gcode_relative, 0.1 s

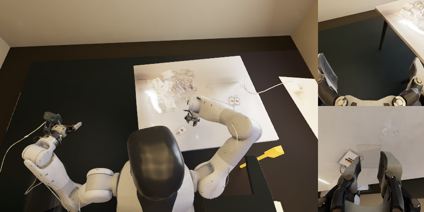R 393 -254 55, 0 0 -100, -22 -98 0, 29. L 355 447 291, 88 -37 -29, -38 -92 5, 126. Camera -83 -21 1206, 47 -2 -88, -5 -100 -1

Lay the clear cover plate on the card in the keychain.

T1 G91 G1 X-9.6 Y15.3 Z1.3 A0.0 B0.0 C-8.6 S24.3
